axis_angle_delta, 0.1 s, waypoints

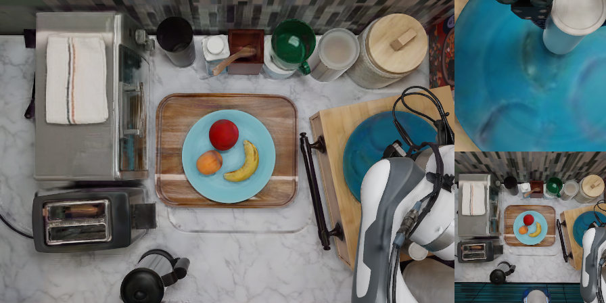R 493 -316 208, 0 -1 -100, 82 58 0, 42. Camera 499 49 1082, 4 0 -100, -1 -100 0

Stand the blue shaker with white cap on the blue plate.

position: 0.3 0.0 -0.8; rotation: 0.89 0.19 -0.41 0.7; gripper: 0.2
